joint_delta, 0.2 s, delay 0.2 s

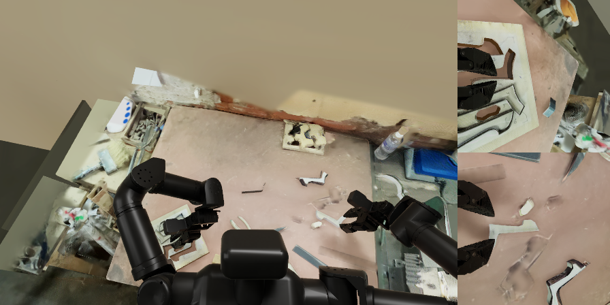R joints -21 -118 46 -127 -58 22 33, 301 -404 73, 17 29 -94, 86 -52 -1, 39. L joints 75 151 44 -115 -15 -78 -76, 195 290 36, -21 58 -79, 94 33 0, 9. Camera -22 36 1176, 49 3 -87, 4 -100 -1

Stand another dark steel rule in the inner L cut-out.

R500500500500500500500501 L484499497492510498500501
